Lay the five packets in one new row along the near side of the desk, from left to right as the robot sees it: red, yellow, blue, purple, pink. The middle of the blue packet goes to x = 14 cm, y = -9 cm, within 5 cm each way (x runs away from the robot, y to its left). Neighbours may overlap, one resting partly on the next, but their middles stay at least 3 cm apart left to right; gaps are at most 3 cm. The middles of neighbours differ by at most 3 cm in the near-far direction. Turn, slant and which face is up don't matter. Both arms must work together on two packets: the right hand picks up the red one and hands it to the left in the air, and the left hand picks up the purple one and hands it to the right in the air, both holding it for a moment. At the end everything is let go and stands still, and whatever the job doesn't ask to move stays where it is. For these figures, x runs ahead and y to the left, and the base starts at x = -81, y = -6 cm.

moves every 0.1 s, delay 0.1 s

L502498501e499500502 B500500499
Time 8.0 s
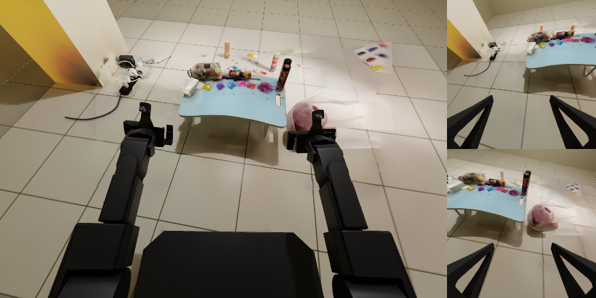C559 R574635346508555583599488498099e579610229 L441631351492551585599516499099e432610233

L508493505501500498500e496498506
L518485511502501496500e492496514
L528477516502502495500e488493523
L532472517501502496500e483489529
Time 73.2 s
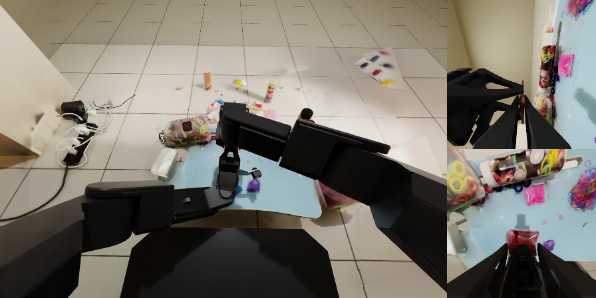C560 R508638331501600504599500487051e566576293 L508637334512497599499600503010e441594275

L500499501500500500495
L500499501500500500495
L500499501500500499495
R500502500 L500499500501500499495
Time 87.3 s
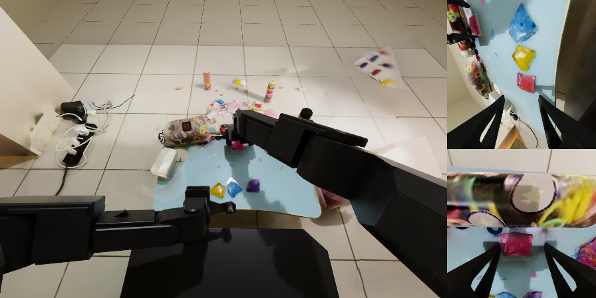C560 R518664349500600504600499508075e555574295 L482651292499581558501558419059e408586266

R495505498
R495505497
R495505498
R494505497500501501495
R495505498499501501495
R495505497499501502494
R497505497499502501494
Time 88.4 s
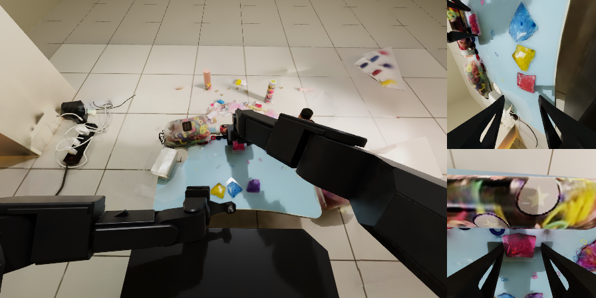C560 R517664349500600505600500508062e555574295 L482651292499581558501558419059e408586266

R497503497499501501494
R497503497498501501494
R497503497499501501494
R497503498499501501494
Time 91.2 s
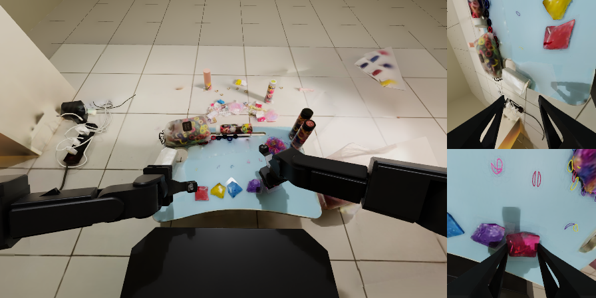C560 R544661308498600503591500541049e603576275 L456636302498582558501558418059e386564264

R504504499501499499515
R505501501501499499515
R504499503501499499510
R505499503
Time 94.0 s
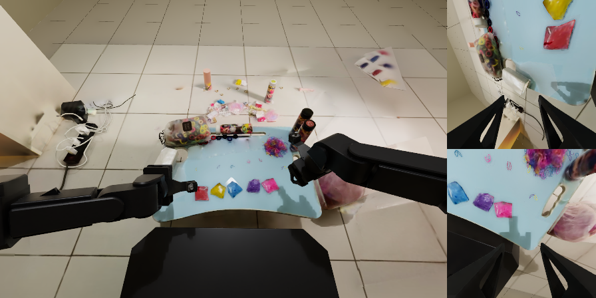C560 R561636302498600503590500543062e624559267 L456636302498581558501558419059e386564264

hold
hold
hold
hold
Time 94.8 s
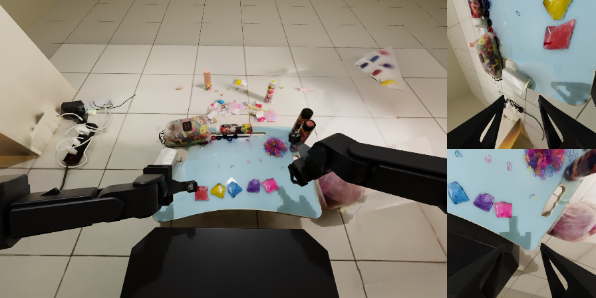C560 R561636302498600503590500543062e624559267 L456636302498581558501558419059e386564264

done
